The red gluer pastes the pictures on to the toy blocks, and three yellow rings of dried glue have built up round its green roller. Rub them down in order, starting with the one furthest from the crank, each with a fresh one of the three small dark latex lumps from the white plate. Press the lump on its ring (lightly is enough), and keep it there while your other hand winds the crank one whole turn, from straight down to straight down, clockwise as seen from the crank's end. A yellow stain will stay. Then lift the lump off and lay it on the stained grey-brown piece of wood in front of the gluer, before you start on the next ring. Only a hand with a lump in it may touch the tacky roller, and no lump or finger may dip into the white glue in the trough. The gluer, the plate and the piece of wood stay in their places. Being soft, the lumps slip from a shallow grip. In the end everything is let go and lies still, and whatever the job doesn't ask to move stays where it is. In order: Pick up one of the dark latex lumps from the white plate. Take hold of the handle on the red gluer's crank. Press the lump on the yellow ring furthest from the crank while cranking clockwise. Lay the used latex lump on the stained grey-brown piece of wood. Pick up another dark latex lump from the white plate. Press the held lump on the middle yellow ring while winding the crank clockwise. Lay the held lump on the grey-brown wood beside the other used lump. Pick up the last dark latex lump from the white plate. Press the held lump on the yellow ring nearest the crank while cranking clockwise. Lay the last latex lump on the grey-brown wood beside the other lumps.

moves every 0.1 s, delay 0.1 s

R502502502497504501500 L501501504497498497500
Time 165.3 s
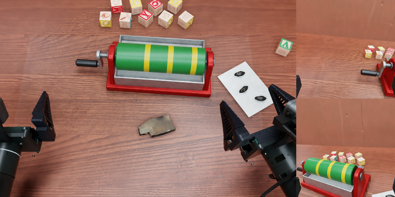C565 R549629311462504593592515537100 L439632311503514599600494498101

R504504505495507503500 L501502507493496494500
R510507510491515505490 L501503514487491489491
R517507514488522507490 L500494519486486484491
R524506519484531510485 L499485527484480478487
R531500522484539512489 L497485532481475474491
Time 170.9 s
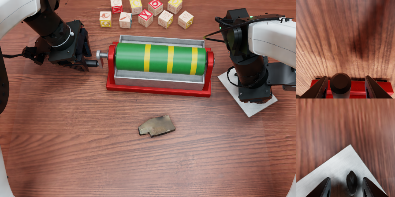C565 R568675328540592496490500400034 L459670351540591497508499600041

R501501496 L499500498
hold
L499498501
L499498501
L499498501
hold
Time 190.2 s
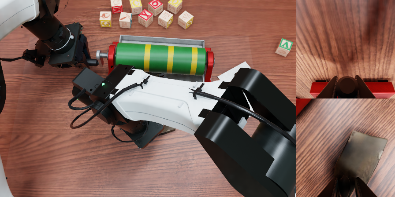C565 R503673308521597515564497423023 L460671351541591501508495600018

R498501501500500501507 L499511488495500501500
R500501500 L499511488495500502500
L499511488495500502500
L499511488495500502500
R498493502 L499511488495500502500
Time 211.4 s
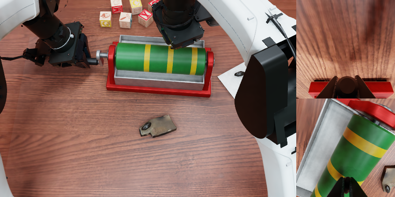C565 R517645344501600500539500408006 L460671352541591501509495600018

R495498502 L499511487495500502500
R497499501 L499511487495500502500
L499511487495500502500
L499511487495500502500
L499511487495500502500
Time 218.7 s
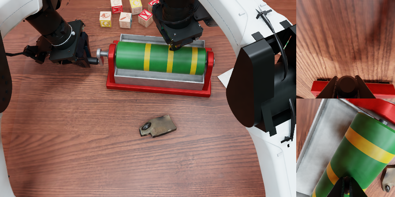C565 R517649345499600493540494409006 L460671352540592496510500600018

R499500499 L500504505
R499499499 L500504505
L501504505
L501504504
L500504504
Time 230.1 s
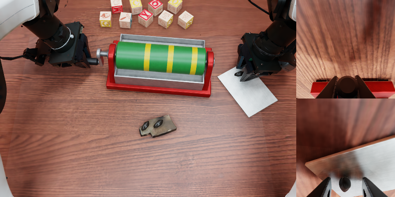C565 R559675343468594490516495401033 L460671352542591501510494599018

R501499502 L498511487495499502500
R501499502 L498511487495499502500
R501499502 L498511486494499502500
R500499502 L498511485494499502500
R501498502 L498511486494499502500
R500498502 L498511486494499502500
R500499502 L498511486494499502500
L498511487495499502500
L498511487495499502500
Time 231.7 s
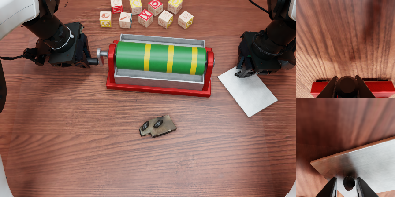C565 R559675344468594492516497401020 L460671352542591501510494599018

R500500499500500500492 L498511487495499502500
R500500498499500500494 L498511486494499502500
R500500498500500500495 L498511485494499502500
R500500499500500500495 L498511486494499502500
R500500498499500500495 L498511486494499502500
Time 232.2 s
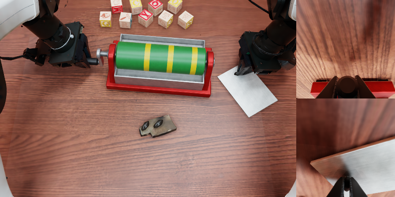C565 R559675344468594492516497401006 L460671352542591501510494599018

R500500498500500500495 L498511486494499502500
L498511487495499502500
R500494499499500500506 L498511487495499502500
R500488501 L498511486494499502500
R494471503 L498511485494499502500
R487456509504500499500 L498511486494499502500
R480442511508498496500 L498511486494499502500
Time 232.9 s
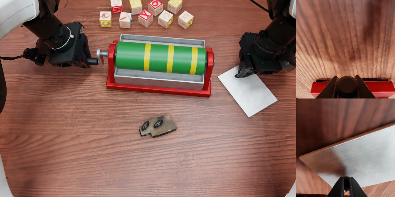C565 R558672341468594486516491402006 L460671352542591501510494599018

R477431512512496493500 L498511486494499502500
R473428512514494490500 L498511487495499502500
R471431510515494489500 L498511487495499502500
R464443507514494488500 L498511486494499502500
R460451505513495487500 L498511485494499502500
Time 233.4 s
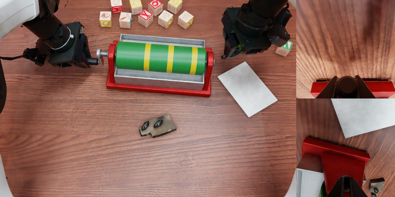C565 R544651342475596491525497403006 L460671352542591501510494599018

R454461505512496487500 L498511486494499502500
R451469505513496487500 L498511486494499502500
R449479505512497487500 L498511486494499502500
R449489505510497486500 L498511487494499502500
R450501506509499487500 L498511487495499502500
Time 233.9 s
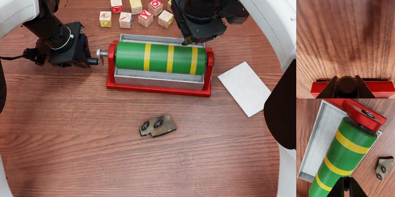C565 R520637341488599501538506408006 L460671352542591501510494599018

R451507508508500488500 L498511487495499502500
R467512509506502491500 L498511486494499502500
R480516512506503494500 L498511486494499502500
R496511511505504496500 L498511486494499502500
R502504511505503497500 L498511486494499502500
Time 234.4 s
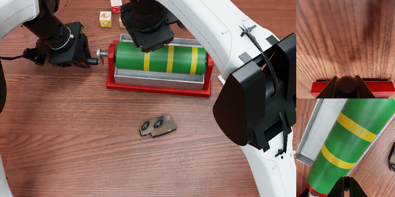C565 R502641340498600505542505409006 L460671352542591501510494599018

R505502508503502497500 L498511487495499502500
R505502507502502497500 L498511487495499502500
R505502507502501497500 L498511486494499502500
R505502507502501497500 L498511486494499502500
R504502506502501498500 L498511486494499502500
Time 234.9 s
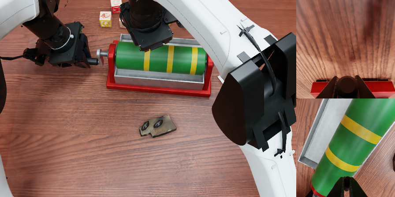C565 R502642342499600507541507409006 L460671352542591501510494599018

R502500505 L498511486494499502500
R501499503 L498511486494499502500
R500499503 L498511487495499502500
R499499502 L498511487495499502500
R499499501 L498511486494499502500
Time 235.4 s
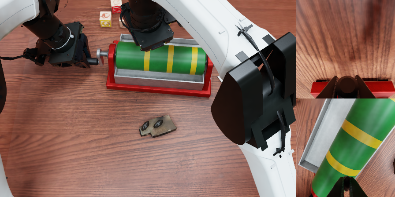C565 R502642342501600508540507409006 L460671352542591501510494599018

L498511485494499502500
L498511486494499502500
L498511486494499502500
L498511486494499502500
R500502502 L498511487494499502500
R501506504498500500500 L498511487495499502500
R502511506 L498511487495499502500
R503514505496500500500 L498511486494499502500
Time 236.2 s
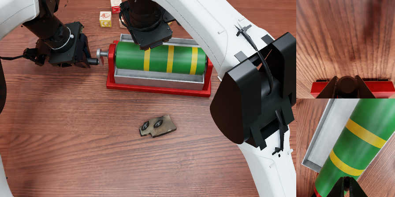C565 R502643344500600509540508409006 L460671352542591501510494599018

R504513504496500500500 L498511485494499502500
R503512504496499501500 L498511486494499502500
R501512502496499502500 L498511486494499502500
R500512502497499502500 L498511486494499502500
R499511500497499502500 L498511487495499502500
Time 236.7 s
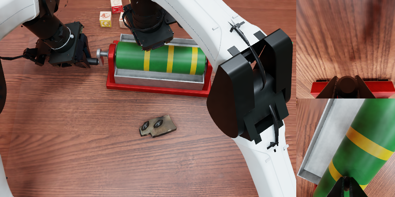C565 R503648346501600506539505408006 L460671352542591501510494599018

R500513497496498501500 L498511487495499502500
R501514495495498500500 L498511486494499502500
R503514494495498500500 L498511485494499502500
R502515494495499500500 L498511486494499502500
R502514495494499500500 L498511486494499502500
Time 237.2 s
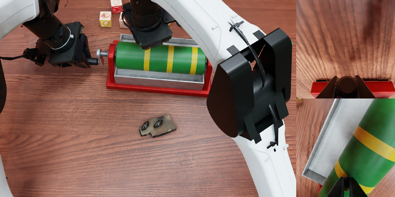C565 R502648347500600508539507408006 L460671352542591501510494599018

R502513495494499500500 L498511486494499502500
R502513495495499500500 L498511487494499502500
R502513495495499500500 L498511487495499502500
R502513495495499500500 L498511487495499502500
R502513494494499499500 L498511486494499502500
R502513494495499499500 L498511486494499502500
R502512495495499499500 L498511486494499502500
R502512494495499499500 L498511487494499502500
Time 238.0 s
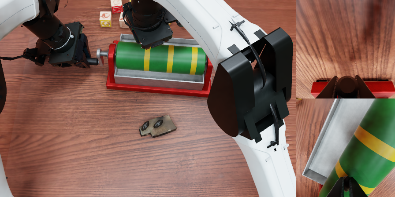C565 R502649347499600507539507408006 L460671352542591501510494599018

R502511494496499498500 L498511487495499502500
R502510494496499498500 L498511487495499502500
R502510494496499498500 L498511486494499502500
R502509494496500498500 L498511486494499502500
R502509495496500498500 L499508499494499502500
R501508495497500498500 L500505511494499502500
R501507495497500498500 L501495526496499502500
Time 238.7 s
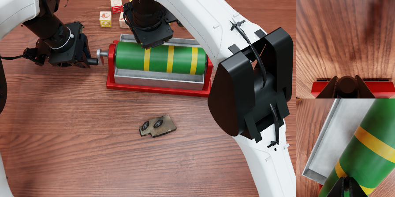C565 R502649348498600507540507409006 L460671352542591498510497599018

R501507495497500498500 L501485539
R501505496497500498500 L502473547505499502500
R501504498 L502462549508499501500
R501502504 L501452542510499501500
R501500510504500498500 L501447536511499501500
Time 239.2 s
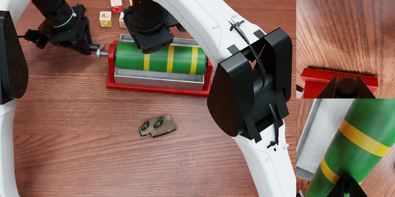C565 R502649343498600499540500409006 L460666360541590486510511599018

R502499515506501498500 L500443526513499501500
R503499517507501498500 L499442518514499501500
R504498517507501497500 L499447505516499500500
R504498517507501497500 L499449494516498499500
R504498515507501497500 L499452477514498499500
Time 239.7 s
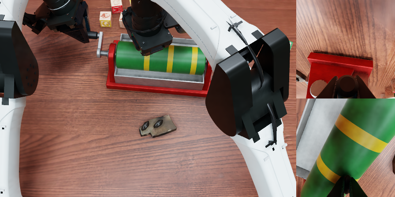C565 R502649342497600497541498409006 L460657361539591486510511599018

R504497515507501497500 L498455463510498499500
R504497515507501497500 L498462464506498499500
R505496516507501497500 L498480459
R505495517508501497500 L499496460
R505495516508501497500 L499499461
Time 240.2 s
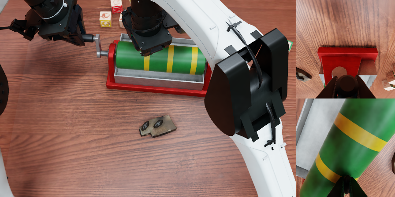C565 R501649342497600496541498409006 L460650353540592500510496599018

R505495516508501497500 L498512460495498500500
R505495517508501497500 L498522463496498499500
R506495517508501497500 L498520469495498500500
R506495517508501497500 L499527473493498500500
R506495515508501497500 L500529480496498500500
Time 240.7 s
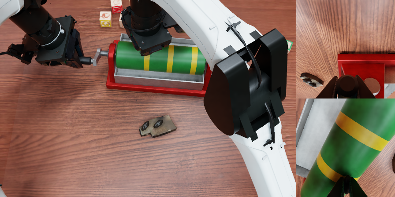C565 R501649342497600496541498409006 L459656342540592499510496599018

R506495514507501497500 L500534485496498500500
R506495514507501497500 L500534490496498500500
R506495514507501497500 L500534500495498500500
R506495514507501497500 L500536506493498500500
R506495514507501497500 L500529503493498500500
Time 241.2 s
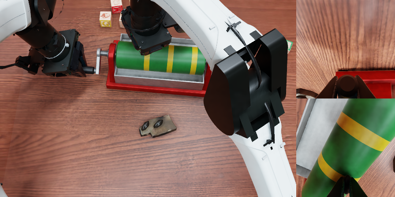C565 R501649342497600497541498409006 L459667344540592502510493599018

R506495514507501497500 L501519505494498500500
R506495514507501497500 L500515506493498500500
R506495513507501497500 L500513509494498500500
R506495513507501497500 L500512509495498500500
R506495513507501497500 L501510507496498500500
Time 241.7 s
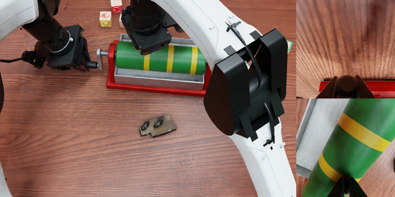C565 R501649342497600497541499409006 L459671349540592500510496599018

R506495512506501497500 L501509507496498500500
R506495512506501497500 L500508507497498500500
R506495513506501497500 L500507508498498500500
R506495512506501497500 L500506509
R506495511506501497500 L501505509
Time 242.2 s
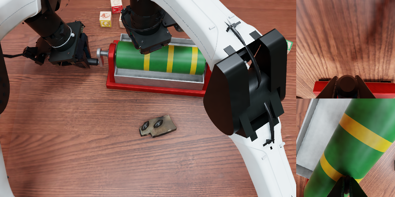C565 R501649343497600498541499409006 L460671352540591497510499599018

R506495511506501497500 L501505508
R506495511506501497500 L500505507
R506495511506501497500 L500506506
R506495510505501497500 L500506505
R506495510505501497500 L500506505
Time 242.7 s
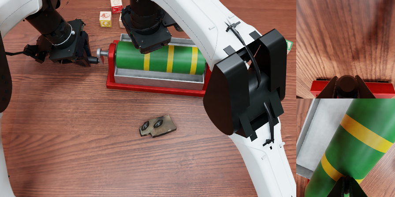C565 R501649343497600498541500409006 L460671353540591496510499599018

R506495510505501497500 L500506505
R506495510505501497500 L500506505
R506495510505501497500 L500506505
R506495510505501498500 L500506505
R504488508505501498500 L500509498
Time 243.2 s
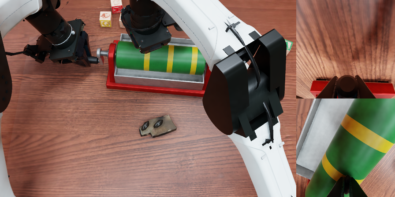C565 R501649343498600498541500409006 L460671353540591496510499599018

R502482506505501497500 L499511491
R503477494504499499500 L499508492
R503474480503496502500 L498506491496498501500
R510482459500492504500 L499502493495498502500
R517491444497488506500 L499499496496498501500
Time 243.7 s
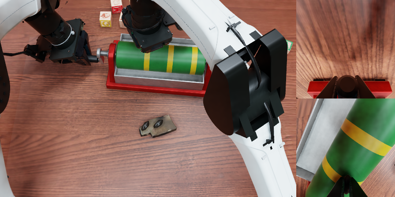C565 R503649342499600499542500409006 L460671354541591500510496599018

R517497434495485508500 L498499497496498501540
R515501432494483509500 L498498498497498501540
R511504436494482511500 L498496501499498501524
R508508441495482512500 L498493503501498501505
R503514456497486511500 L498491503
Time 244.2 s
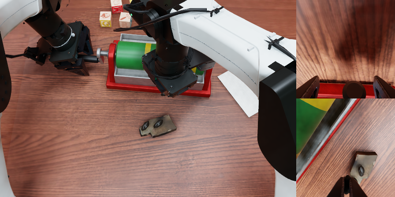C565 R514657320496599489555493417006 L460672352541591496510499600060

R498518468498489509500 L498490503
R494513481500493507500 L495483503
R493506487500495506500 L492476504
R492496493501497505500 L494478506
R492491493501497504500 L494482507503499501500
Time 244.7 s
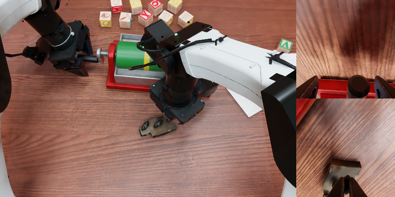C565 R516669312492599485563494423006 L460670351541591494510502600061

R493490494501498504500 L495485505503499501500
R493490494501498504500 L495487505503499501500
R493489494501498504500 L495487505503499501500
R493489494501498504500 L495487505503499501500
R494489496501498504500 L496488504503500501500
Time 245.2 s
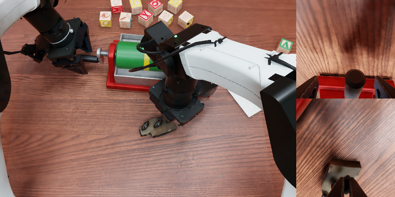C565 R516669311492598485564494423006 L459669352541591495509502600061

R495490498502499503500 L497490503503500501500
R497492499 L498492502
R499496499 L498492502
L499494502
L499497501
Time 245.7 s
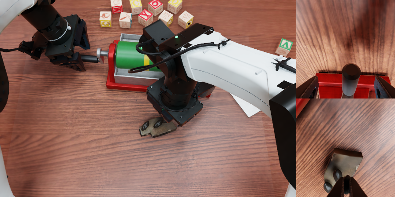C565 R515667310489598487565497424006 L458666353540591497509500600061

hold
hold
R501506500 L498495501
R502513500 L497490503
R502517500 L492481502
R502519500 L488476501
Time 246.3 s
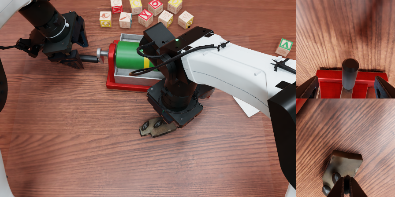C565 R515668310488598487565498424006 L457664353540592496509500600061

R501517500 L481470494
R501515501 L477465491
R501513500497501498500 L478468489
R502512499497501498500 L481472490503502500500
R502511500497500498500 L487482491
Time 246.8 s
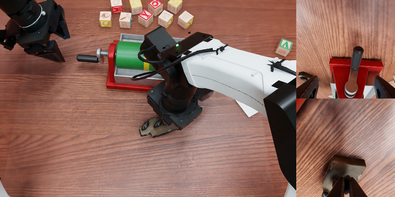C565 R514671310487599488565500424006 L449650349540592497507500600061

R502510500498500498500 L491489494
R502510500497500498514 L496495497
R501507500498500499514 L499499499
R500504502499500499508
R499501502
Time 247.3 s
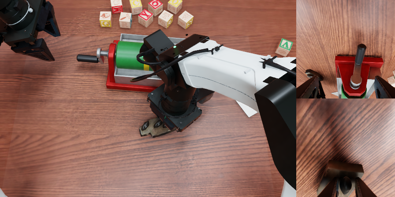C565 R515673310489598486565496424019 L446646347540592497508499600061

R499500502
R499499503
R499499503
R499499503
R498499503501500501515
R499499502501500501515
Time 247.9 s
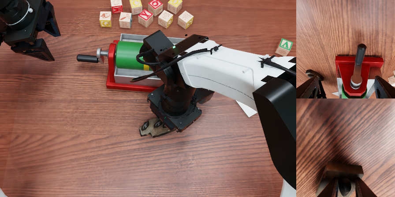C565 R515674310489598485565496424023 L446646347540592497509499600061

R498499502501500501507
R498499502
hold
hold
R497493503
R496486505
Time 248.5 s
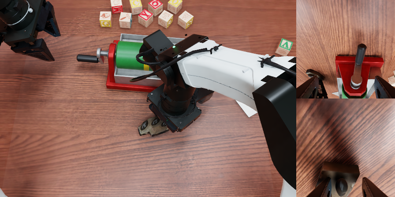C565 R515673310489598486565496424033 L446646347540592497509499600061

R496473505
R497464503
R509455500501500501508
R520448498503500502508
R535447495504500503513
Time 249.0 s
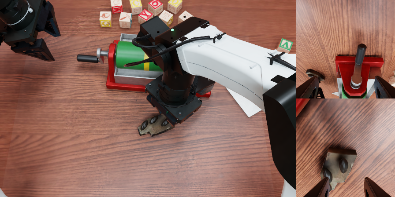C565 R516664310491598482565492425039 L446646347540592497509499600061

R543451495505500503510
R542461493504499502511
R539471490503498501507
R531481489502498500506
R526487488
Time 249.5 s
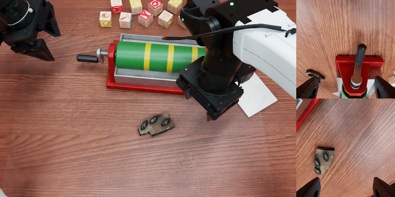C565 R530647309488598487564497423058 L446646347540592497509499600061

R517494488
R512498489
R509500490
R508500490
R508500490
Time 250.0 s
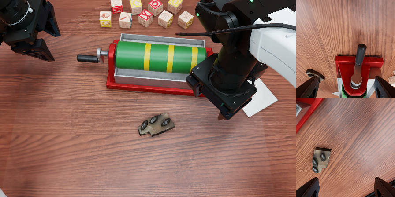C565 R534645309487598488565499424060 L446646347540592497509499600061

R508500490
R506499493
R504499496
R503500498
R502501499
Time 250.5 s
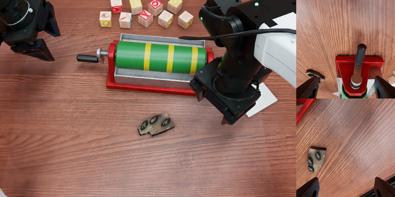C565 R535644306487598487565498424060 L446646347540592497509499600061

hold
hold
hold
hold
hold
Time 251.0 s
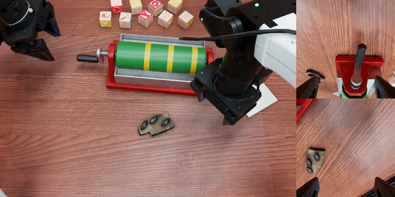C565 R535645306488598487565497424060 L446646347540592497509499600061

hold
hold
hold
hold
hold
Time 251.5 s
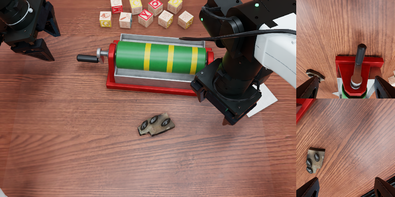C565 R535645306488598487565497424060 L446646347540592497509499600061

hold
hold
hold
hold
hold
